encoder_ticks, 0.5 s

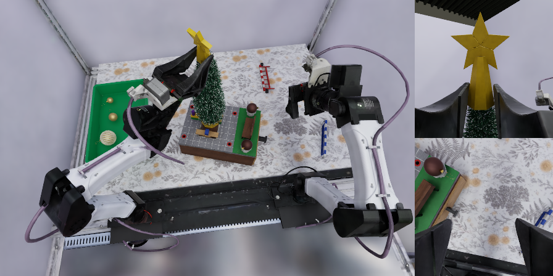R joints -6 54 67 -57 -14 -12, 243 -294 252, 72 16 -67, 22 -98 0, 85. L joints -48 72 53 69 9 7, 235 21 509, 31 -57 76, -72 -66 -20, 32. Camera -167 44 881, 46 -3 -89, -11 -99 -2
1981,2665,2807,1403,1893,1907,85,1504,2864,2647,2833,2147,2127,32

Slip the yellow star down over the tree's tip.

1981,2665,2807,1403,1893,1907,85,1517,2889,2630,2855,2150,2112,0
